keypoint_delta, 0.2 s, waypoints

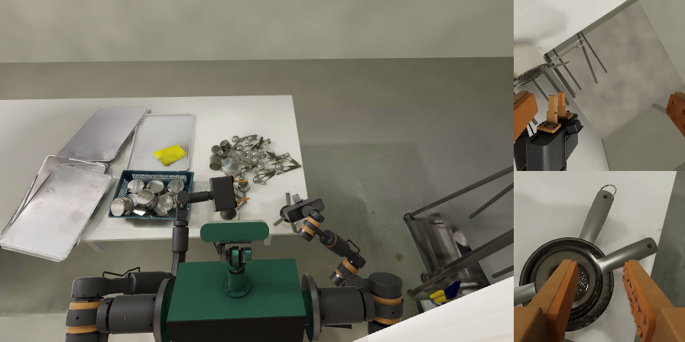R 187 1147 623, -12 80 58, 92 -13 37, 24. L -31 1139 695, 93 21 30, -14 -55 82, 72. Camera 1265, 1 82 57, 100 -2 0

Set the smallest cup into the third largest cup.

R501489494501496505493498502 L500500500499498504501502496
